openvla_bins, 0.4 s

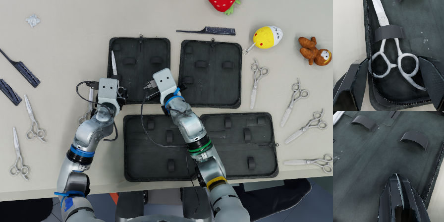R -26 -95 865, -39 -59 70, 88 -46 10, 0. L -160 -66 857, 4 -58 82, 99 11 3, 56. Camera 845, 2 -19 -98

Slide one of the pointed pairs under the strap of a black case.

128 128 128 128 128 128 0 128 128 127 128 128 128 63
